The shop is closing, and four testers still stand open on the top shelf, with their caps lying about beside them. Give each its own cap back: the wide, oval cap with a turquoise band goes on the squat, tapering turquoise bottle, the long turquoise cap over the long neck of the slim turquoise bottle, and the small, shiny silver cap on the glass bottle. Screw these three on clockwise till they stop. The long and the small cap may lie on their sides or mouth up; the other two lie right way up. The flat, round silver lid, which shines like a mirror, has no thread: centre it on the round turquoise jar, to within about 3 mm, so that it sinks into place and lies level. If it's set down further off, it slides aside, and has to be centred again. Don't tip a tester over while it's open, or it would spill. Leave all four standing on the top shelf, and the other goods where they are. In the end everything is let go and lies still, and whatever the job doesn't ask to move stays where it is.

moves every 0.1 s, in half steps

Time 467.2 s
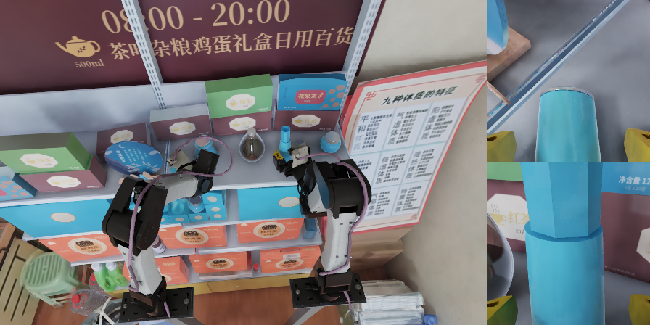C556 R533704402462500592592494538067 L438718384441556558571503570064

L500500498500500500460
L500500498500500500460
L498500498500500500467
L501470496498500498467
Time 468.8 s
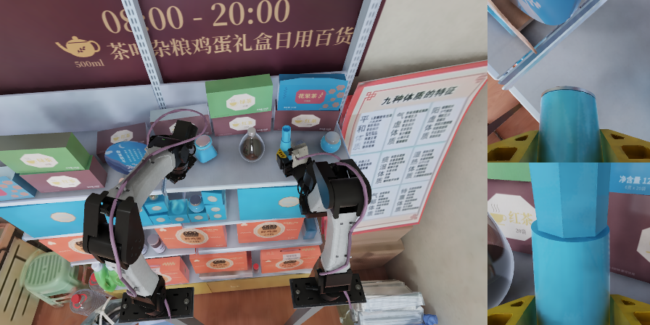C556 R533704402462501592592494538041 L441701376472589537561487578033

R502470498502500502460 L520476452478484449490
R500440498506500503460 L520476454482484453490
R500416498508500503490 L519476458485486460490
R492396487514500504490 L519476460485486460490
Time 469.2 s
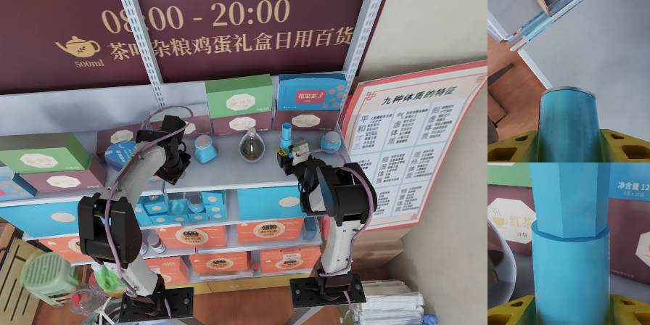C556 R533700401462503592592495538041 L443699371492597525550482585033

R481388473518498504490 L519470464487484460490
R478402469515498506490 L516470468489484462490
R468434454512496503490 L518472466489484462490
R461458443508498503490 L518470466487484462490
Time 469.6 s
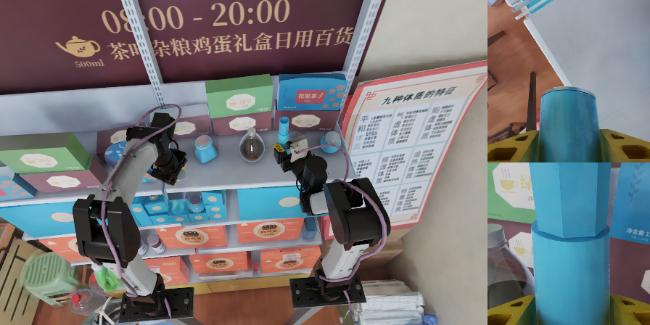C556 R528689395459499591591494541041 L444697368507598519540480590033

R458472434506498501490 L518470468489484462490
R456468434508498501490 L518468468489484462490
R462458435512500502490 L518470466487484462490
R463458439514500502490 L518468468489484462490
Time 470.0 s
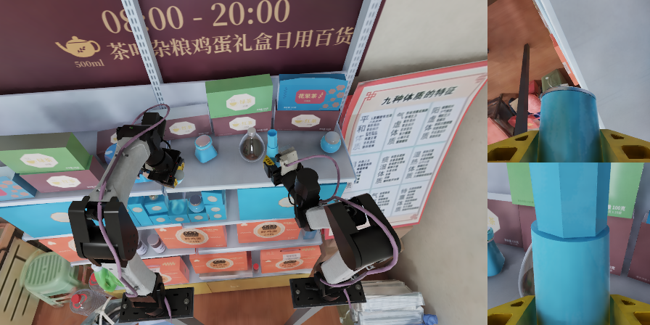C556 R520690385455503589589495545041 L445695366519597514531480593033

R461466441514500500490 L520464468489482462490
R457474444512502500490 L520464468489482462490
R458480446512502500490 L520464468489482462490
R455486454512502500490 L520464468489482462490
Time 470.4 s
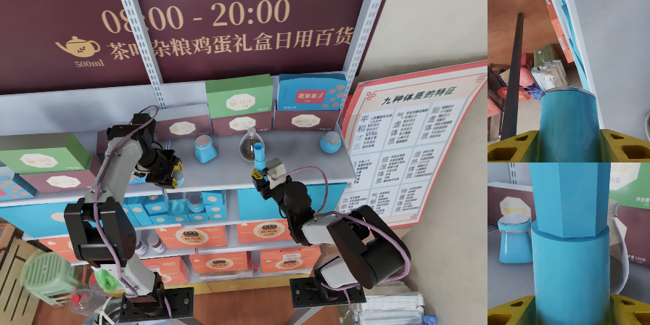C556 R509692372450506587586493550041 L446692363535593511518482597033

R456492462514504500490 L520464468489482462490
R456494468516504502490 L522464469489482462490
R453500474516502502490 L522466467487482460490
R454500478518502504490 L523468465485482460490
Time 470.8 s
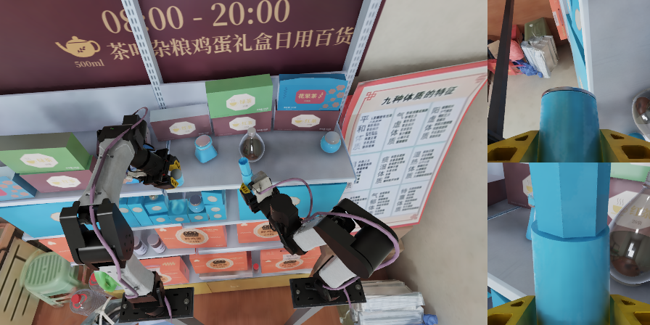C556 R499701365448512584584489553041 L447688361548587511507483598033

R452490480519502508490 L521470462485482460490
R448488481521502509490 L523472461483482460490
R444484483521502511490 L523472461483482460490
R443480487521502513490 L525472463485482460490
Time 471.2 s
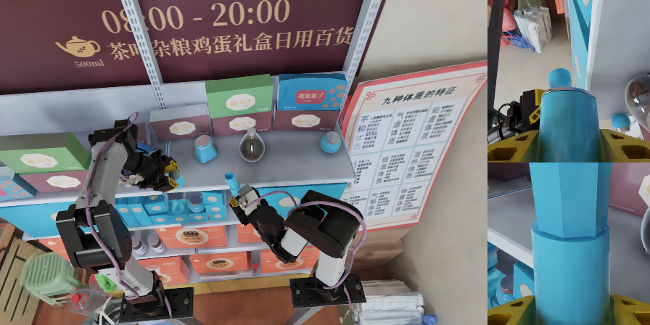C556 R490710359445517582581484557041 L448686358560580511497488599033

R436474494520500515490 L525470463485482458490
R430474495520500515490 L525468463485480458490
R430478497518500514490 L523468465485480458490
R426484499519498512490 L522472471486486468490
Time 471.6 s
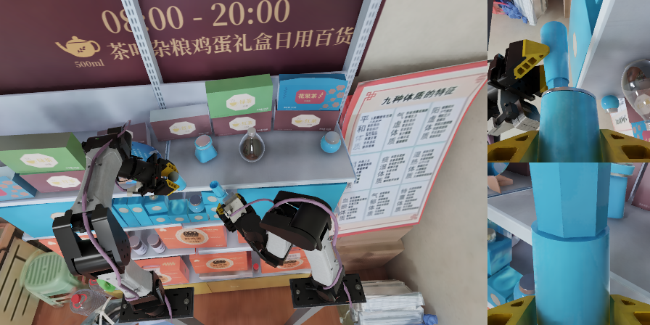C556 R479715355442516580578481560041 L449684355570570513487494599033

R425486505517498510490 L519478478489492476490
R429484507517498510490 L516482482492494483490
R449476508515500512490 L514486484494496487490
R457478507513500512490 L512488483494496487490
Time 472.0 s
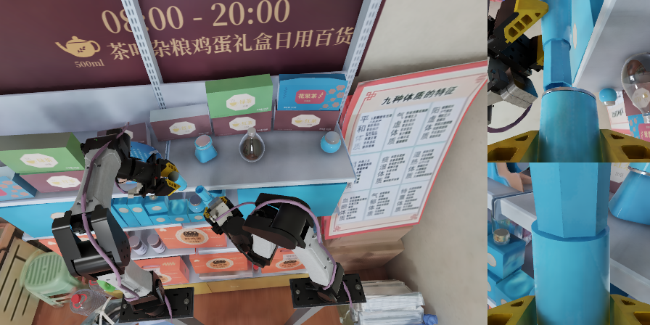C556 R469719355440515579576478561041 L450683354573567514486496599033

R461478507511500509490 L510488483493496489490
R459480507511500509490 L508490485493496491490
R461480505509498509490 L505492491495498493490
R469484504509498507490 L503496494
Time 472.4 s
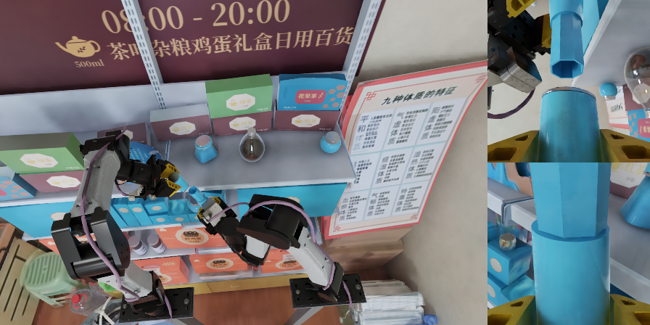C556 R464719355439513578575477562041 L451681353575565513484499599033

R475486505507500507490
R475486505507500507490
R473484505507500507490
R473482505509500507490
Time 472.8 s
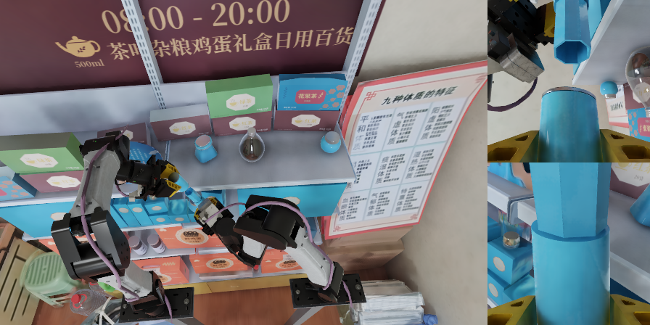C556 R461721355439514578574476563041 L451681352576564513484500599033

R477482505509500507490
R483480506507500507490
R489478507507500509490
R491476507507500509490
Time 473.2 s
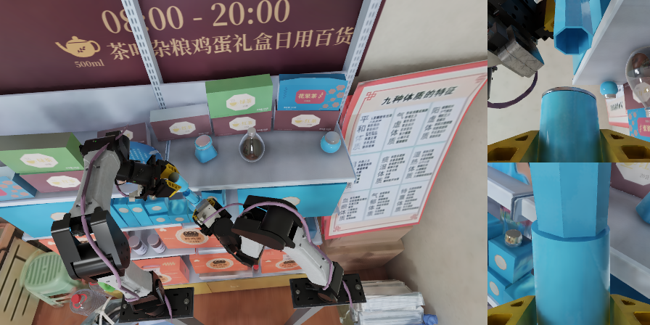C556 R459722355438515577573475563041 L451681352576564513484500599033

R491474507509500511490
R491472507509500511490
R491474505509502511490
R491472505507502511490
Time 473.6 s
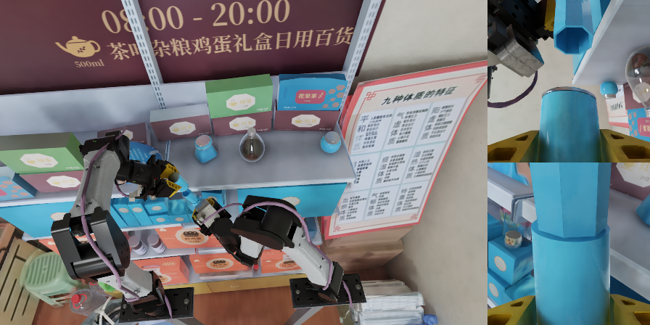C556 R459721355438513577574475563041 L451681352576564513484500599033

R493474505507502511490
R498482502503500506490
R500490502
hold
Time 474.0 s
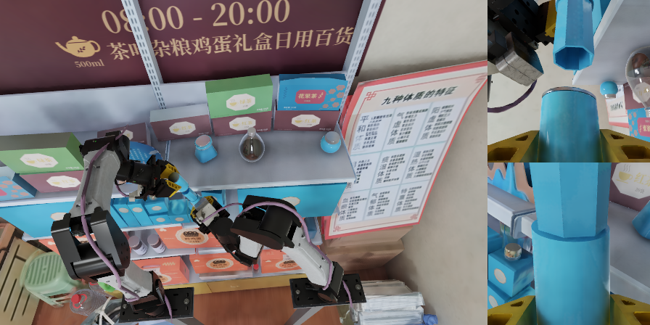C556 R458719356438509578575476562041 L451681352576564513484500599033

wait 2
L498510502
L496516503
L493520505502500502490
L493518509
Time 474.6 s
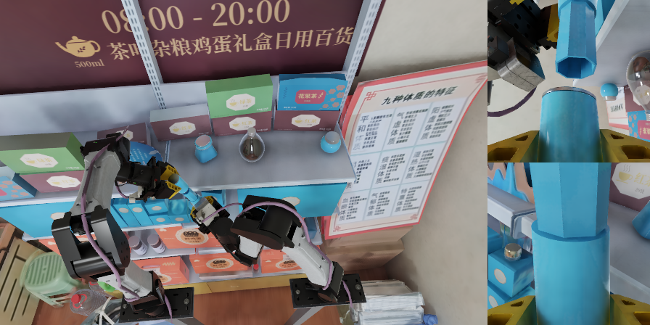C556 R458719356438509578575476562041 L451683352576564512484501599033

L497518510
L499520508
L501522506
L501516506
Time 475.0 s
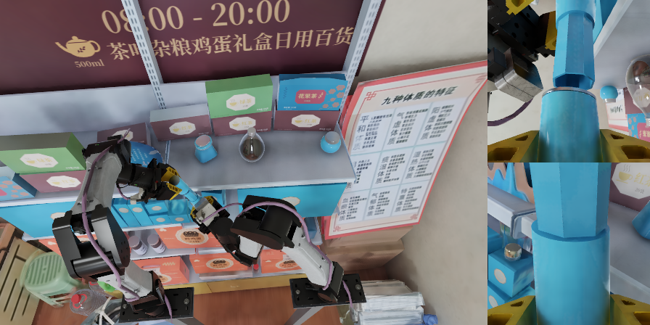C556 R458719356438509578575476562041 L450685352576564512484500599033

L501510508
L499504506
L499504504
L499504504
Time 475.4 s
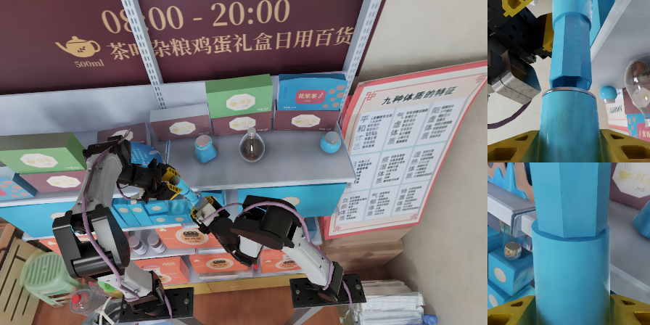C556 R458719356438510578574476562041 L450686353576564513484499599033

L501504504
L500504502
hold
hold
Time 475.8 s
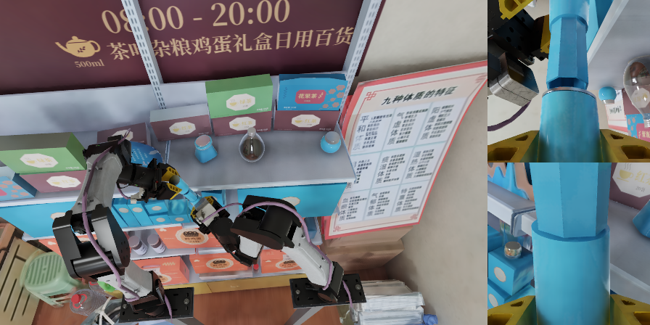C556 R458719356438510578574476562041 L450686353575565514484498599033

hold
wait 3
L504506501500500500509
L506514501
L508518501
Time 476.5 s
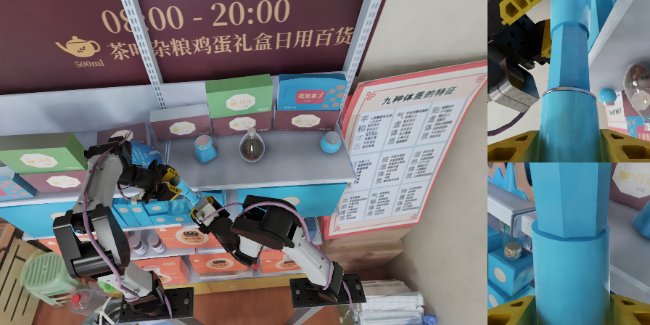C556 R458719356438510578574476563041 L450688353575565513483499599033

L510518503
L512526503
R500494500 L511532505
R500494500 L511534505
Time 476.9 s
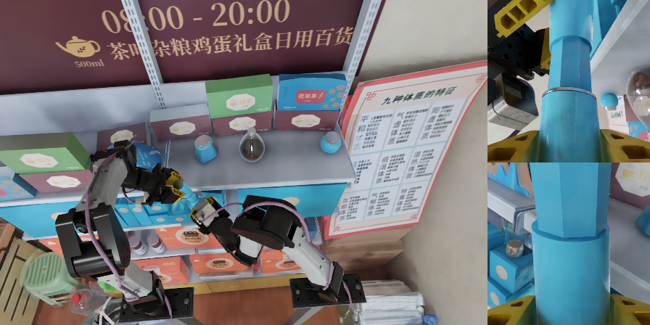C556 R458720355437511577574476563041 L452693353575565513484499599033

R502494500 L511530505
R502496502 L509526505
R502496502 L505516505
R500494502 L504514502
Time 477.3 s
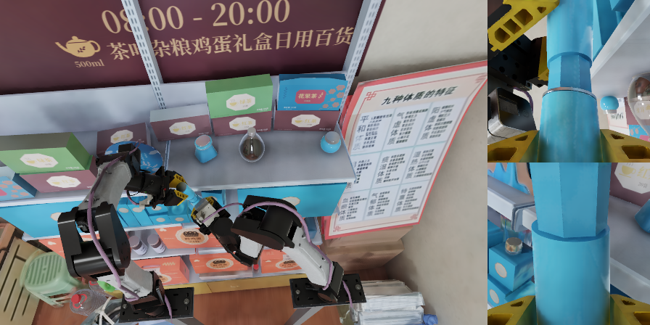C556 R459720356438512578574476563041 L453696354575564514484498599033

R498490502 L506516503
R496490499 L506520503
R498492500 L504520502
R498496500 L504520502
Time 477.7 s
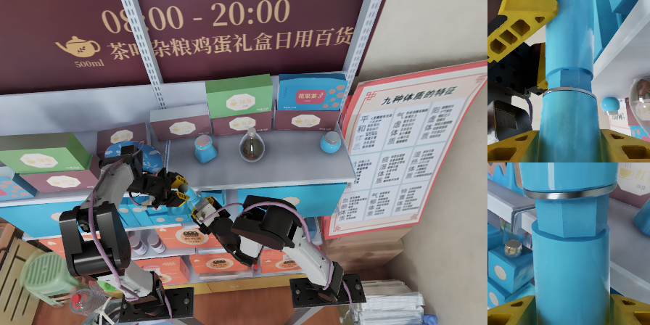C556 R458720356438511578574476563041 L454698354576564514484497599033

R498496502 L502516502
R498496500 L500510502
L498506502
L498504502
L498504500
hold
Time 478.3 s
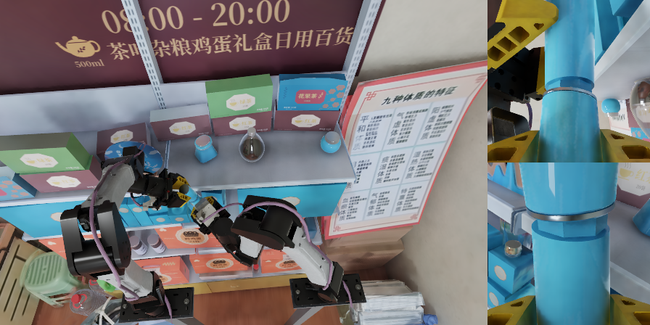C556 R458719356438511578574476563041 L454700354576564514484497599034

hold
hold
hold
L498502500498498502518
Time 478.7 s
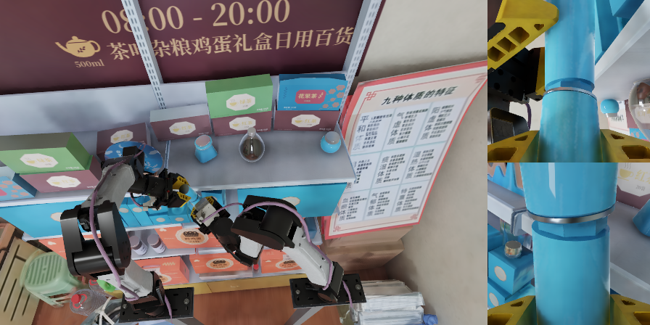C556 R458719356438510578574476562041 L454700354575565514483498599037

L498502500498498500518
L502500500500500498510
R500510500 L504496501
R500514500 L504494501504502497500
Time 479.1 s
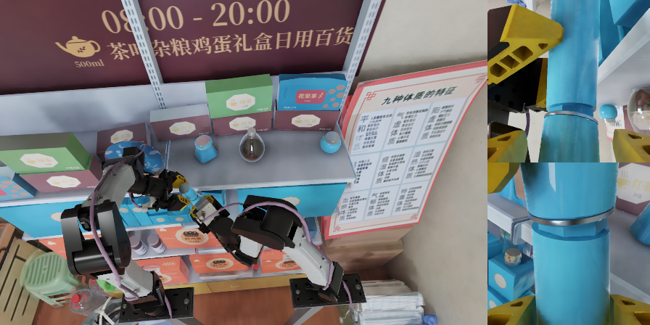C556 R458717356438507578575477562041 L454701354574566513482500598051

R500514500 L504494501
R500514500 L502490500499504510500
R500514500 L500486500493504523500
R500512500 L498482500489504537500
R500508500 L494482499486500545500
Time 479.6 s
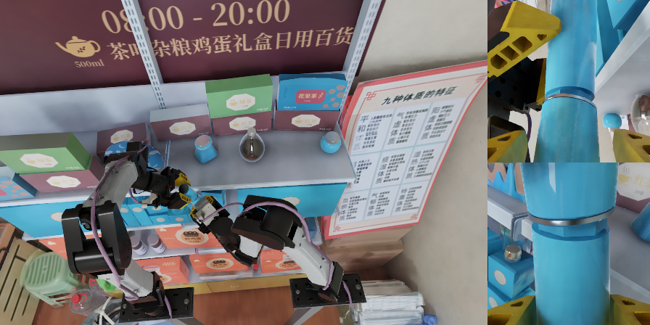C556 R458718356438509578575476562041 L455700355568573510485500599051

R500506500 L489486495484496548500
R500504500 L485488492484494550500
L483486492487492553500
L481486494491490553500
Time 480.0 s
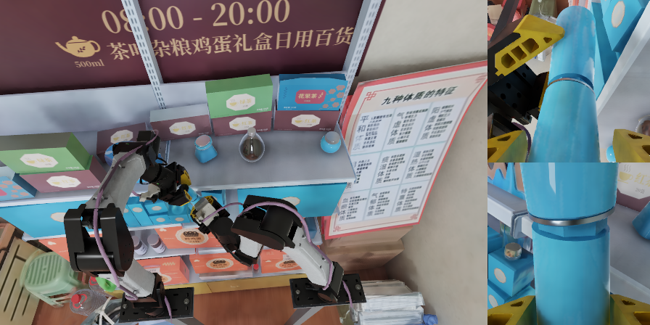C556 R458719356438510578574476562041 L455698354549587505485503599051

L479486493495488554500
L476482495499486554500
L478480497501488540500
L478480499503490527500
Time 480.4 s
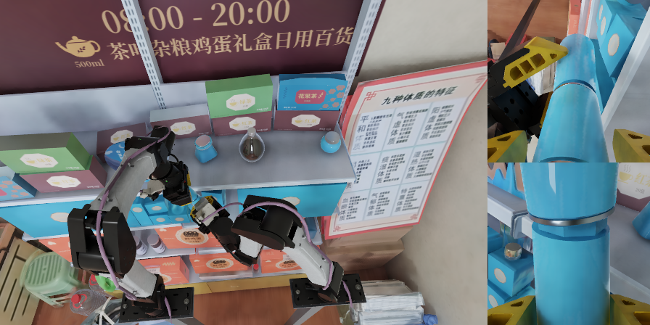C556 R458719356438510578574476562041 L454698354530595504482502598051

L480482499504492515500
L486482500505496511500
L490482501505496507495
L492480501505498505495
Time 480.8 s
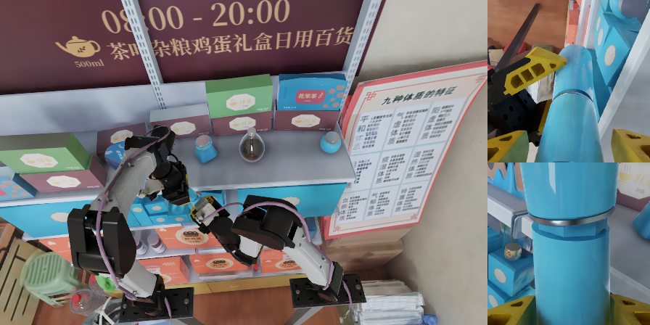C556 R458719356438510578574476562041 L453698354526597504479502598048

L496482499506498503495
L498484500506500503495
L500492500502500502495
L502498500500500500495
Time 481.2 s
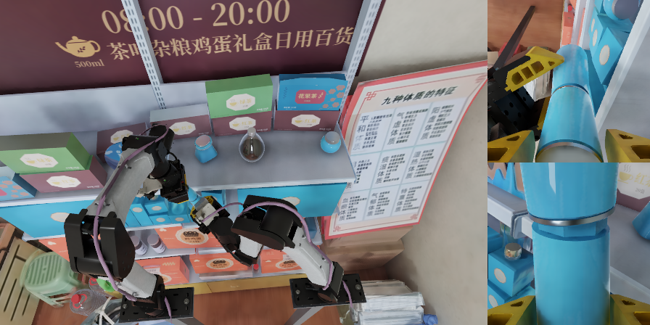C556 R458719356438510578574476562041 L452696354524597507479499598041

L502502500500500500495
L502504500498502500495
L502504500500502500495
L502504500500502500495
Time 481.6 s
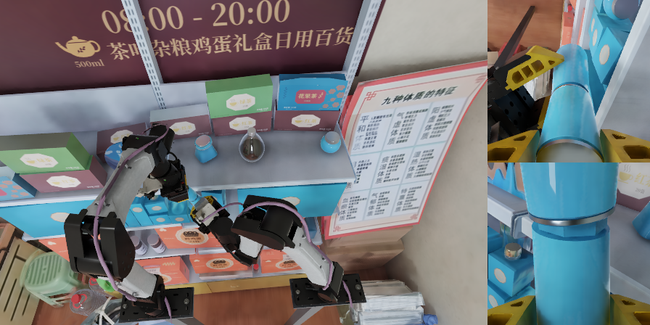C556 R458719356438510578574476562041 L452695354524597507479499598035

L500504502500500500495
L502504502500500500495
L500504502500500500495
L502510502500500500509
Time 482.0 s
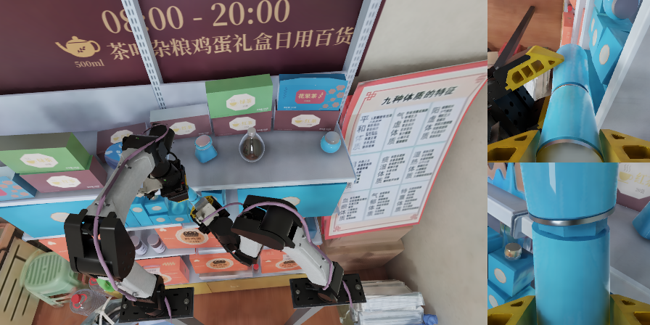C556 R458719356438510578574476562041 L452695354524597507479499598034

L504516502
L504516502
L504514502
R500496500 L502510500508536501500
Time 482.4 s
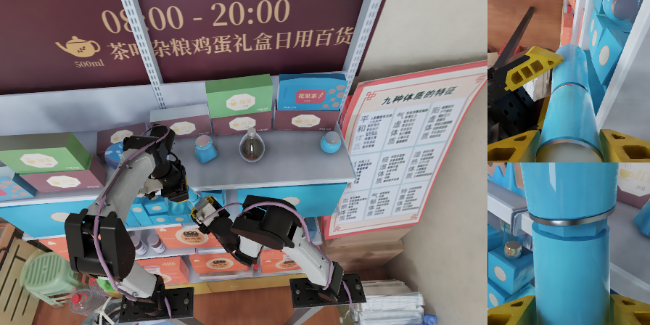C556 R458719356438510578574476562041 L452696354524597507480498598034

R500496500 L502510500518572504500
R500496500 L502510500525604507500
R500496500 L502512500529620510500
R500496500 L502512500531628510500
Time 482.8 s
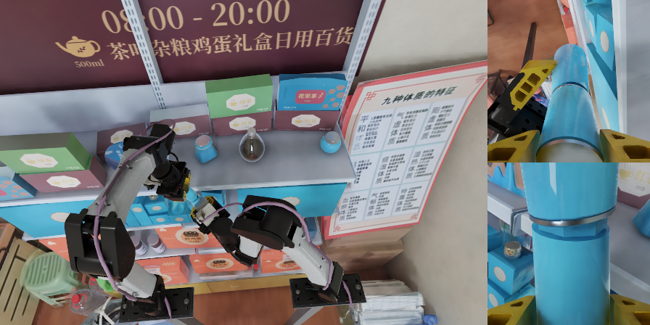C556 R458719356438510578575476562041 L452696354524597507524487596034

R500496500 L502512500531632510500
L500512498531632510500
L500512498531634510500
L500512498531634512500
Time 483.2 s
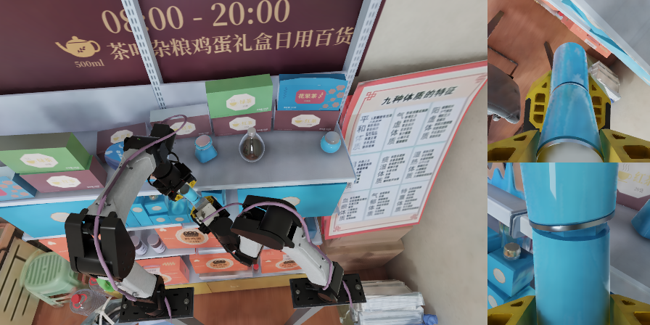C556 R458719356438510578575476562041 L453696354525597508575476561034

L498514498531636512500
L498514498531636512500
L498514498531636512500
L498514498531636512500
